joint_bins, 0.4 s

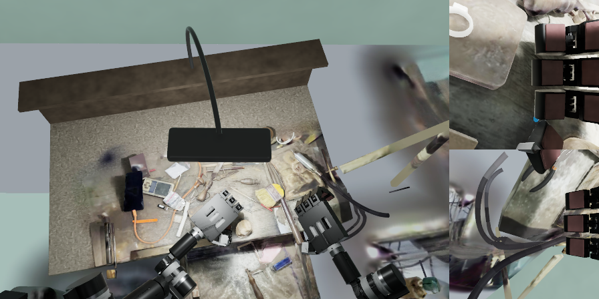R joints 94 -71 -114 -83 -18 -6 -3, 429 -291 79, 30 52 -80, 93 -36 11, 63, tips -26 91 162, -21 154 180, -26 178 157, -24 197 129. L joints 58 103 157 22 151 -38 11, 448 19 4, -12 -83 -54, -98 3 17, 5, tips -18 -101 154, -32 -101 124, -39 -121 101, -37 -138 75. Camera 42 24 1452, 43 1 -90, 1 -100 -1

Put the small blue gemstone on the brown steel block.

128 128 128 128 128 128 128 135 128 128 128 128 128 128 128 128 128 128 128 128 129 127 127 131 129 129 129 7 128 128 128 128 128 128 128 128 128 128 128 128
